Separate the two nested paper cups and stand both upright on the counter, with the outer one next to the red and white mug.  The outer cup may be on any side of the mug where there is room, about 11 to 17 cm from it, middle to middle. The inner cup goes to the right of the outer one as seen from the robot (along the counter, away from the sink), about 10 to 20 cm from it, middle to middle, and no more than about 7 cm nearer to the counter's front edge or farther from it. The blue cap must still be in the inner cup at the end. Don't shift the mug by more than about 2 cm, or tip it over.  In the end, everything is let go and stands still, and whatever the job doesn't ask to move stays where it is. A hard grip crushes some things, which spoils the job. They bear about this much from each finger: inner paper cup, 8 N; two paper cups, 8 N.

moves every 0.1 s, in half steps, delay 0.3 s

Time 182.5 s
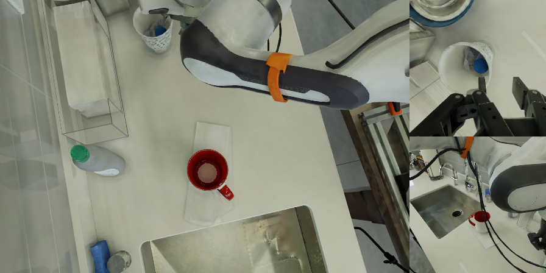C580 R487682341477596516581528449034e598590267

hold
hold
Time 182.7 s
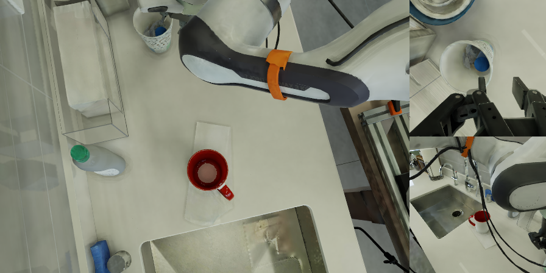C580 R487681341477596515582527449034e598590268

hold
hold
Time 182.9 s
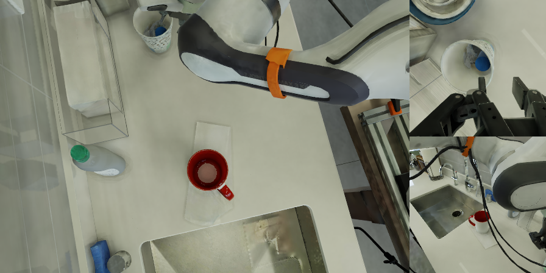C580 R486681341477596514582527449034e598590268

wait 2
R494514506
R489530512
R485548517
R479562520
R478564518
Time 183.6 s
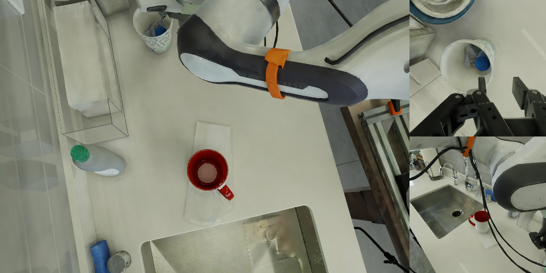C580 R486682341477596514582527449034e598591268

R477560517
R480550513
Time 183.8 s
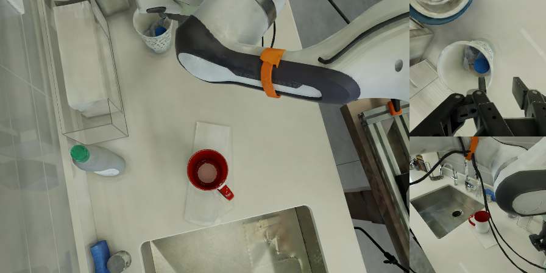C580 R486687342478597513582526449034e596593269

R481540512
R485528510
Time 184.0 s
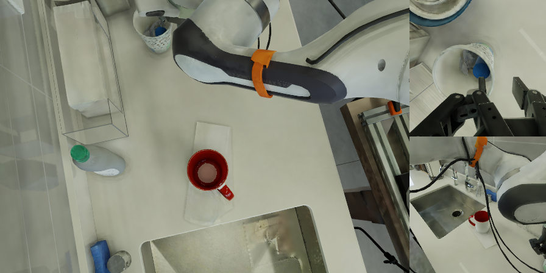C580 R485691342478597513582525449034e594594270

R486520509
R488510507503500505473
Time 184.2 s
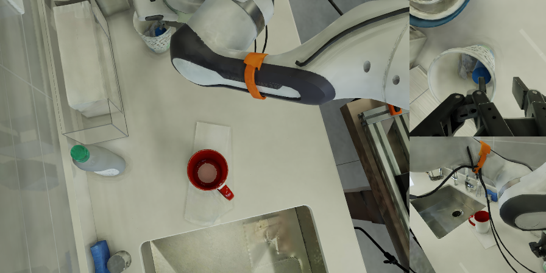C580 R484695343479597513582525449034e592596270

R490504506503500505473
R492500505503500505476
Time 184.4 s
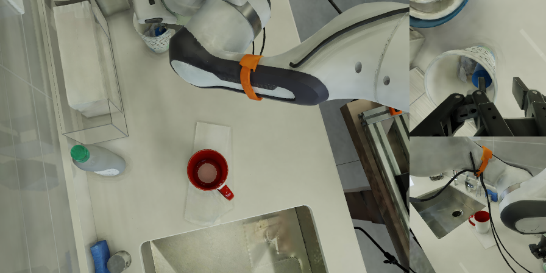C580 R484698343479597513582525449034e591598271

R494498506502500503485
R494498506502500503495
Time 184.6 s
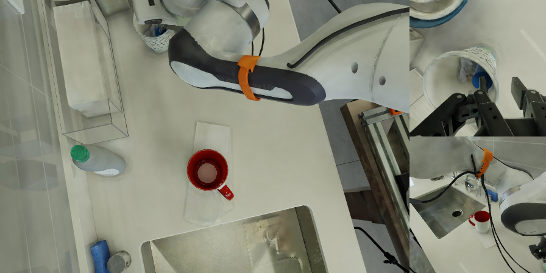C580 R483699343478597513582525449022e591598271

R493498504
R495500503
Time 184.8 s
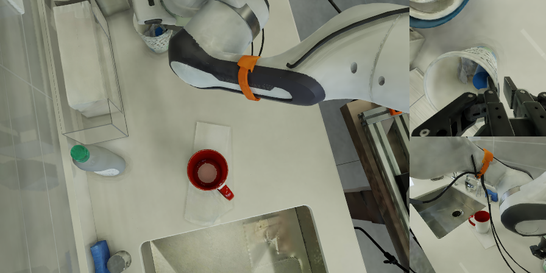C580 R483699343478597514582526449010e591598271

hold
hold
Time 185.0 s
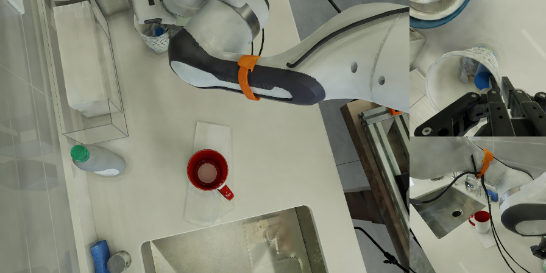C580 R483698344478597514582526449007e591598271

hold
hold
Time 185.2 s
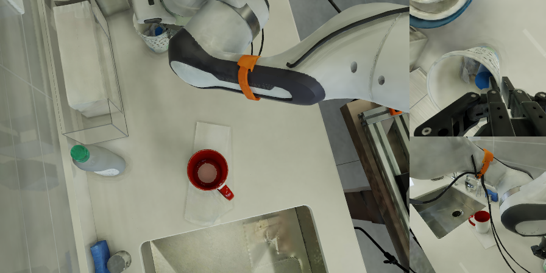C580 R482698344477596514582527449007e591598271

hold
R500500500502500503500
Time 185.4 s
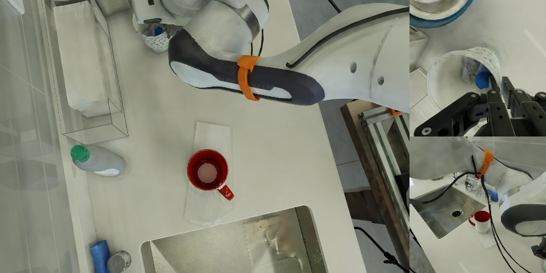C580 R482698344477596514581527449007e591598271

R497498502504500507500
R497494502504500507500
R500488500
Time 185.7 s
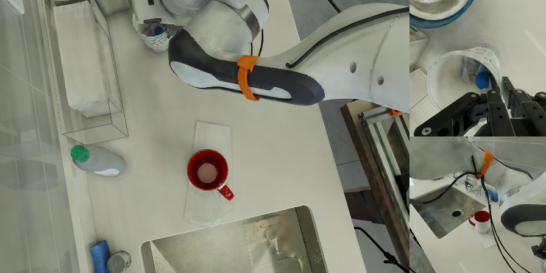C580 R482698344476596515581528449007e591598271

R502478499
R502466496
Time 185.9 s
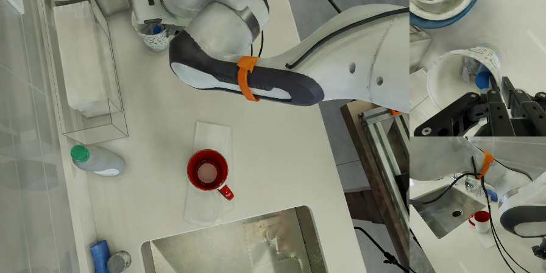C580 R481698345475595516581530449007e591598271

R502452496
R504438495
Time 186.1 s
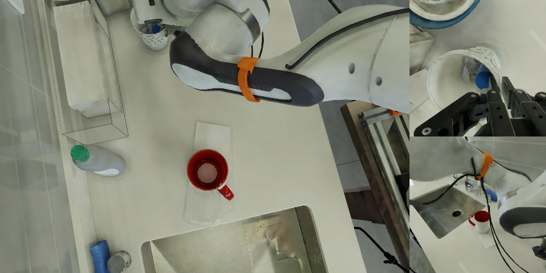C580 R481698345474595517581531449007e591598271

R507446496
R513458494
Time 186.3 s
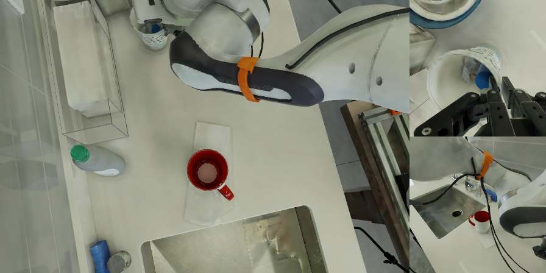C580 R481698345473595517580531450007e591598271

R515472493499500494500
R516482495499500494500
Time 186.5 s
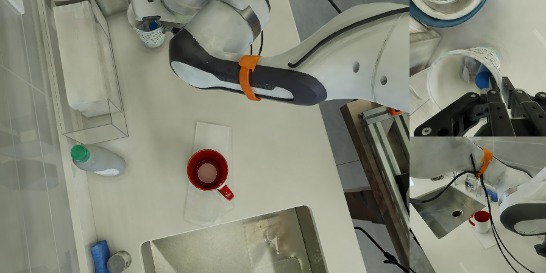C580 R479694345472594517580533450007e592597271

R516486495499500494500
R514486496499500494500
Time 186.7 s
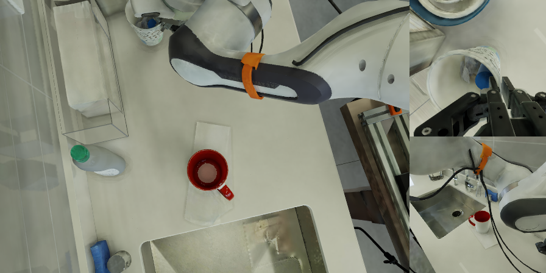C580 R479692345471594517580533450007e592597271

R512484497
R510486501
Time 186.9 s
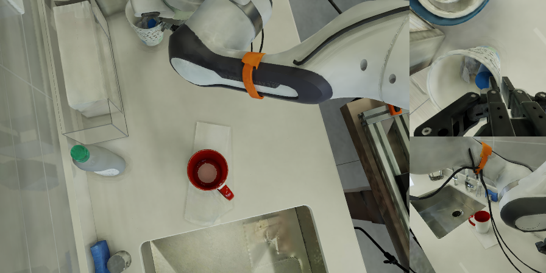C580 R480692345472594517580533450007e592597271

R506492501
R503498501
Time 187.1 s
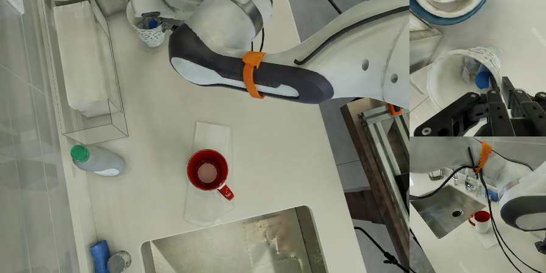C580 R480692345473595516581531450007e592596271

hold
R499504498
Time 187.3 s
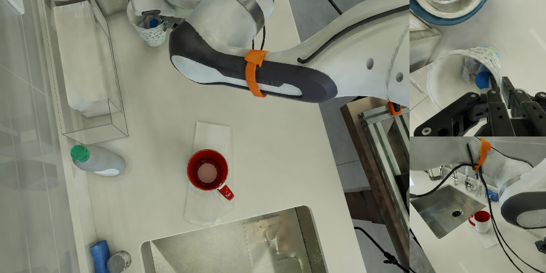C580 R481690345474595516581531450007e593596271

R499504498
R499504498
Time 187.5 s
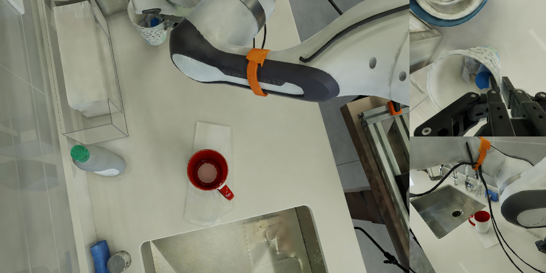C580 R481690345474595516581531450007e593595271

R499504498
R499504498
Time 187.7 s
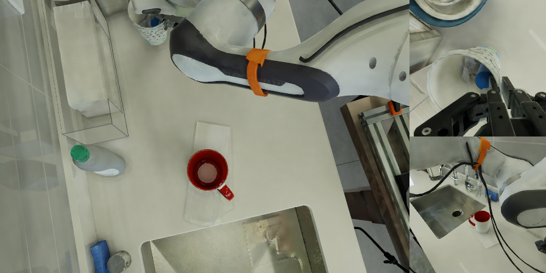C580 R481690345474595516581530450007e593595271

R499504498
R500504500
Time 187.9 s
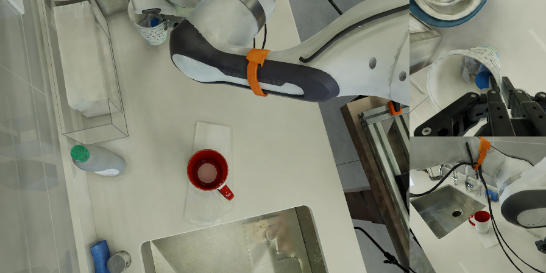C580 R481690345474595516581530449007e593595271

R499504503
R499502503
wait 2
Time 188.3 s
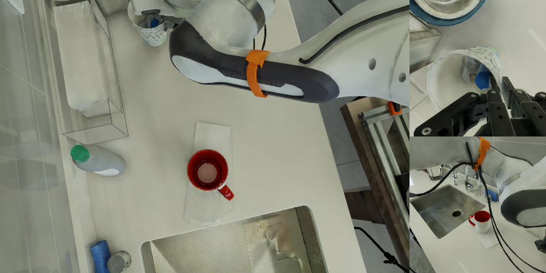C580 R481690344474595516581530449007e593595271

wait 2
R500500486
R503500467
R507498439
R512494417
R515490427
R523484420498500501500
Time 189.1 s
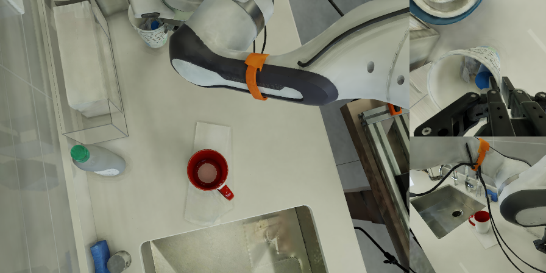C580 R481691342475595516581530449007e593595269

R528482416
R531482410
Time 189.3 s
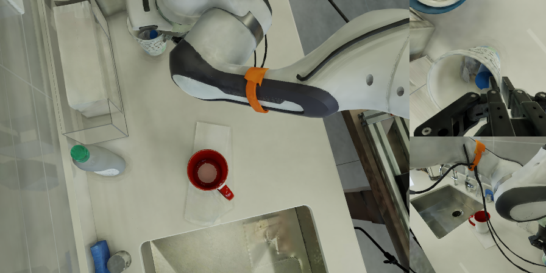C580 R481692337475595516581530450007e593594268

R530482401498500501500
R532484397
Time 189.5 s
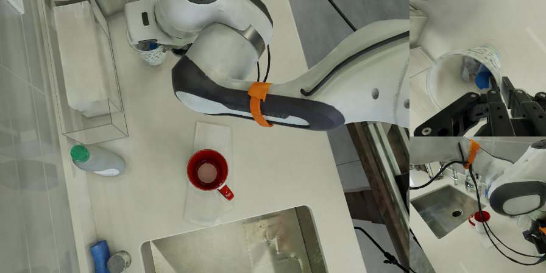C580 R481692332476596516581529450007e595592265

R531484395
R529486425
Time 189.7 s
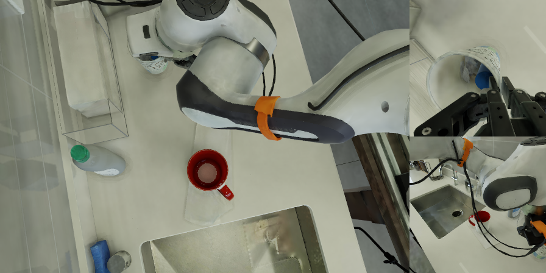C580 R482691325476596516581529450007e597590263

R527484426498500501500
R529484425
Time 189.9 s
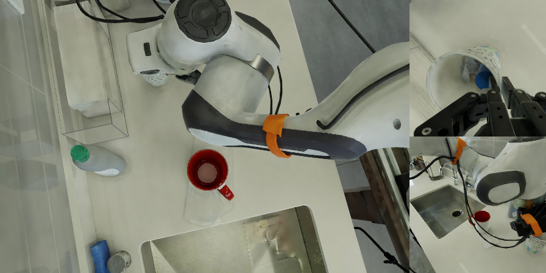C580 R483691318477596516582528450007e599588260

R525484423
R526486413497500502500
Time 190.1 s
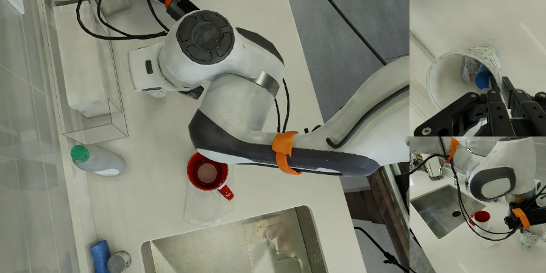C580 R484691311477596516582528450007e601586258

R525486411
R524486429
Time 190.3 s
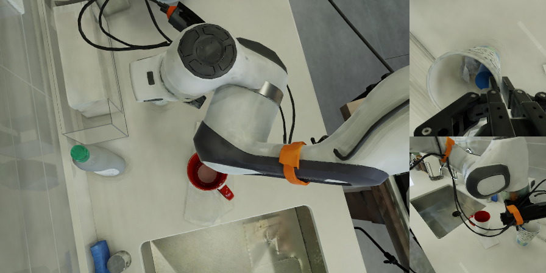C580 R485691305478596516582527449007e603585257

R521496440
R519504451
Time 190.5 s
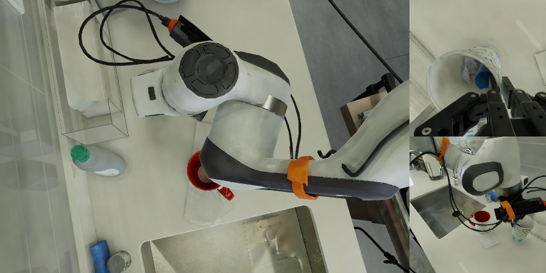C580 R486691300478596516582527449007e604584255

R516512457
R512506471
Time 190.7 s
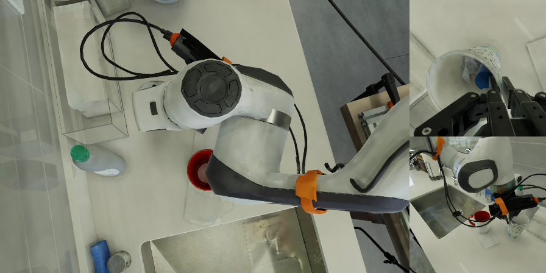C580 R487691294478596515582527449007e606583254

R509508478
R508508486
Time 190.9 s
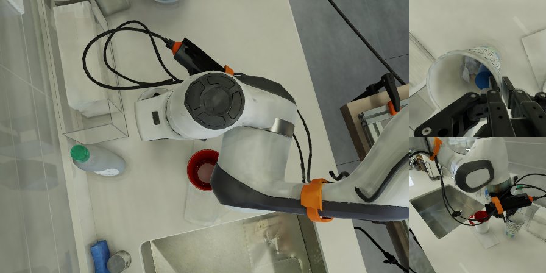C580 R488692291478596515582527449007e607582253

R505508490
R503510489
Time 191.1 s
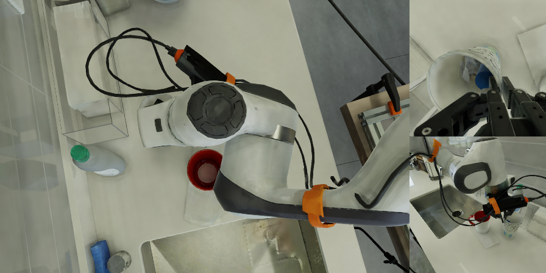C580 R489694289478596515582527449007e607582253

R500508488
R498510489
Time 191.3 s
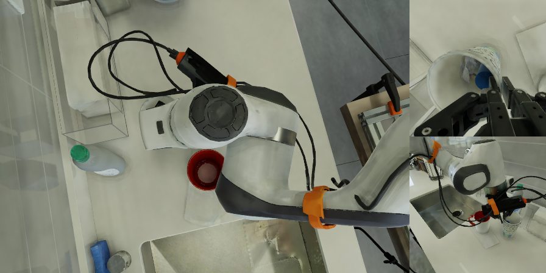C580 R489695288478596515582527449007e607582253

R497512492
R496514493
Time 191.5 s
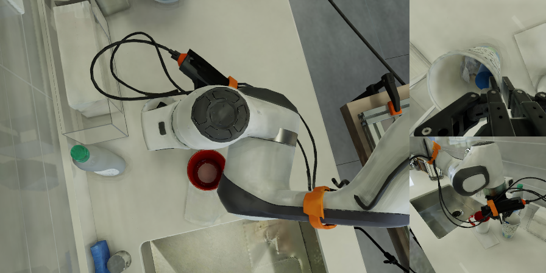C580 R490696288478596515582527449007e607582253

R494510494499500503518
R492506495499500503518
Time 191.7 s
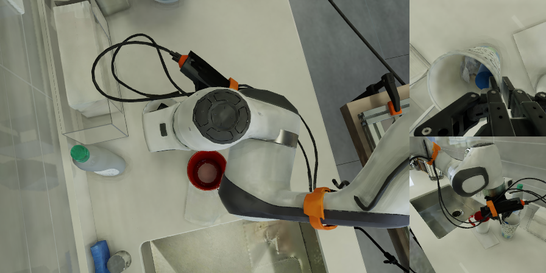C580 R490697288478596515582527449007e607582252

R492502495499500503516
R492500495499500503507
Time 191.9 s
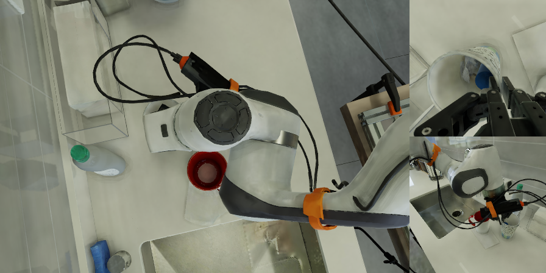C580 R490698288478596515582527449010e606582252

R492500495
R492500495
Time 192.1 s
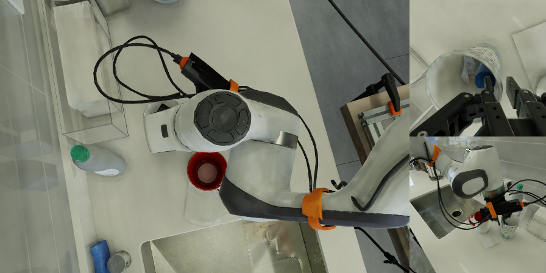C580 R490698288478596515582527449022e606582252

R495500496
hold
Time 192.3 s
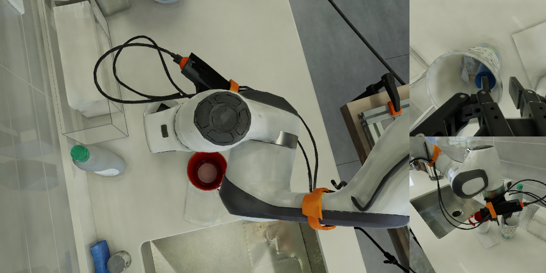C580 R490698287478596515582527449026e606582252

hold
hold
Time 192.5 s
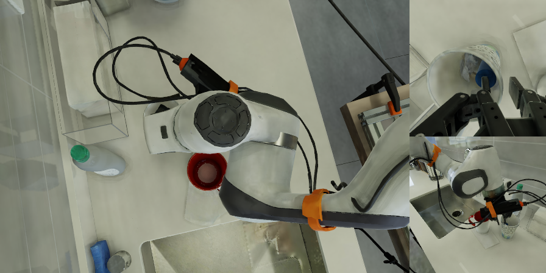C580 R489698287477596515581528449026e606582252

hold
hold
